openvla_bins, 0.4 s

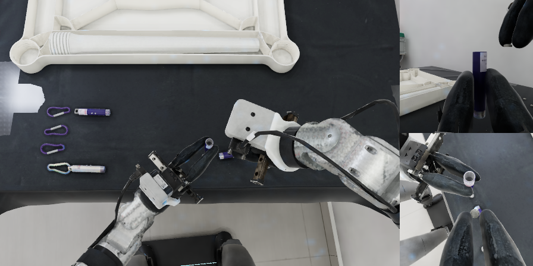R 61 21 563, -56 3 83, 33 -91 26, 7. L 10 25 602, 70 -70 -15, 67 72 -19, 12. Camera 719, 3 -26 -96

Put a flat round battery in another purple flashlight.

122 127 126 128 127 126 13 127 128 129 128 128 128 0
